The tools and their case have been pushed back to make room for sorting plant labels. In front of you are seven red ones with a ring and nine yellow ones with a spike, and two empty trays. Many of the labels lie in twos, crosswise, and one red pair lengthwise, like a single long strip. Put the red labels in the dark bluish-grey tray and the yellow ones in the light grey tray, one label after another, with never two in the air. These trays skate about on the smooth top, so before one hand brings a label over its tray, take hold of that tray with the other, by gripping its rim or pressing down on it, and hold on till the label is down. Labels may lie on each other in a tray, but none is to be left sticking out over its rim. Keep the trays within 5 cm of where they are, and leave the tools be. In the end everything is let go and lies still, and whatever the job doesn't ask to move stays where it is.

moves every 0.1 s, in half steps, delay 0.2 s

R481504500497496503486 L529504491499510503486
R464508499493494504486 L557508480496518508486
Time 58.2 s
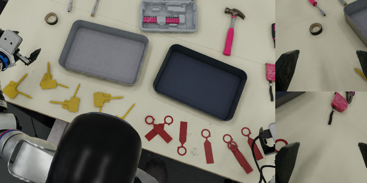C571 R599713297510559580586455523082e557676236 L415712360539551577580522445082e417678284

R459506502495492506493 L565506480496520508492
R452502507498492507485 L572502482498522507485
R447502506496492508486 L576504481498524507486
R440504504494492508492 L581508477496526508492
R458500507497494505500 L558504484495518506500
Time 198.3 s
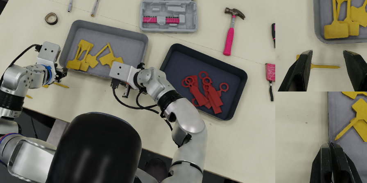C571 R484727332440577523523489597003e528673284 L438721340514586550596500472044e417680282

L458514471497502497500
L466504485
L470506497
L468514497501500502500
L466518498
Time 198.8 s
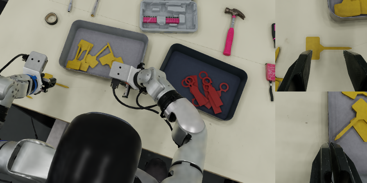C571 R484727332440577523523489597003e528673284 L429723332518587547595498469045e410673273

L470516497
L474514496497498503500
L473514494
L473514494
L474512496
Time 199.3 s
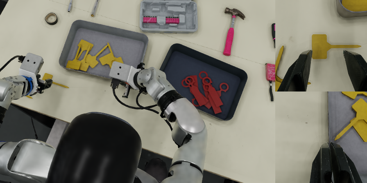C571 R484727332440577523523489597003e528673284 L426726332518587547595497468045e409672272

L475510495497498505500
L479506494
L484504495
L487500498
L486500496
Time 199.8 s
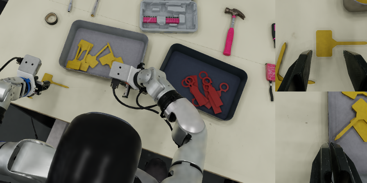C571 R484727332440577523523489597003e528673284 L423728332518587546595498468045e409672272

L487500498
L489500497
L492500500
L496498499
hold
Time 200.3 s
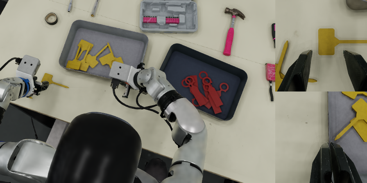C571 R484727332440577523523489597003e528673284 L422728332517587545595499468045e409672272

hold
hold
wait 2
L502524499
L502550499
L502552499
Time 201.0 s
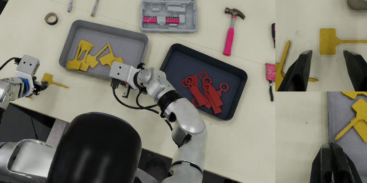C571 R484727332440577523523489597003e528673284 L422728332516587546595499469045e409672272

L501540497
L501520497500502500460
L502510499500502500460
L504506499499502498469
L503506497497500499473
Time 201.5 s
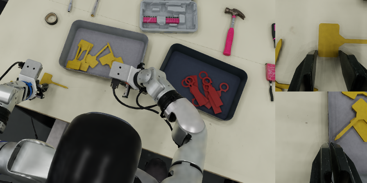C571 R484727332440577523523489597003e528673284 L422735332516587546595499469029e410675273

L503506497498500501473
L503506495498500501473
L503490495
L503474497
L511450503
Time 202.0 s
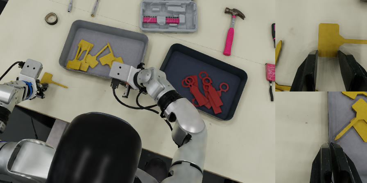C571 R484727332440577523523489597003e528673284 L422735332516587546595500468027e410675273

L518430517
L514450512
L509474508
L501490504
L500492506
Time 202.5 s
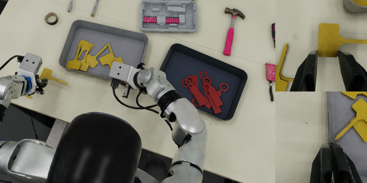C571 R484727332440577523523489597003e528673284 L424727332516588545595499468027e409672274

L500492506
L500492506
L501494504
L501496502
hold
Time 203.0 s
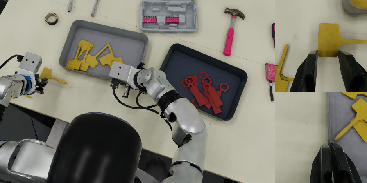C571 R484727332440577523523489597003e528673284 L424726333516588545595499468027e409672274

hold
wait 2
L506478505500506500490
L514458510500512500490
L535460527499518498490
L556474537499518498490
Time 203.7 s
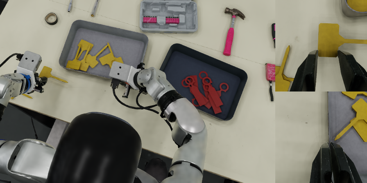C571 R484727332440577523523489597003e528673284 L424723334516587546594500467027e409671275

L550492533496516499490
L546510528492514502490
L552520532492516502490
L556520539495518504490
L552532538495518506490
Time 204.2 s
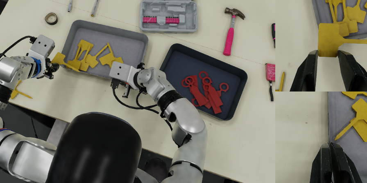C571 R484727332440577523523489597003e528673284 L436717343525586544589498454027e413669285

L547538536495518506490
L540538534497516505490
L524528522499510504490
L514530512499508504490
L512530511501508502490
